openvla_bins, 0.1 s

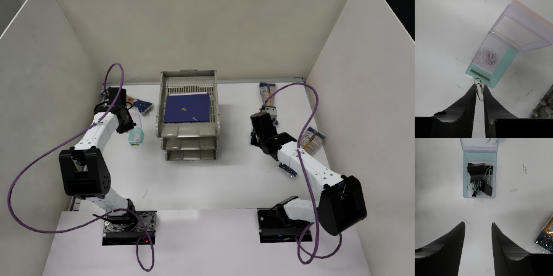R 219 -2 955, 12 -27 95, 99 12 -9, 29. L -349 -40 991, -24 3 97, 89 -40 24, 8. Camera 968, -1 -50 -86

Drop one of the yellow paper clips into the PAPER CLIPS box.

128 128 128 128 128 128 86 128 129 131 126 129 128 10
